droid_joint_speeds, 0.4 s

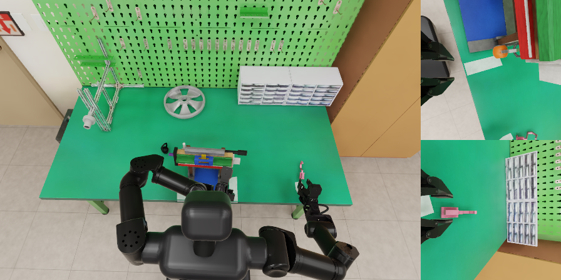R joints 16 -64 26 -81 -68 -23 -4, 458 -531 68, 94 -5 -34, -6 -100 -1, 36. L joints -81 19 -106 -125 139 -11 75, 315 -96 190, 38 -24 -89, -27 -95 14, 29. Camera -151 -29 1428, 54 2 -84, 4 -100 0

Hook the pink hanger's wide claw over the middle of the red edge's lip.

[-0.01, 0.00, 0.00, 0.00, 0.01, 0.01, -0.02, 0.68, 0.00, 0.00, 0.00, 0.00, 0.00, 0.00, 0.00, 0.73]
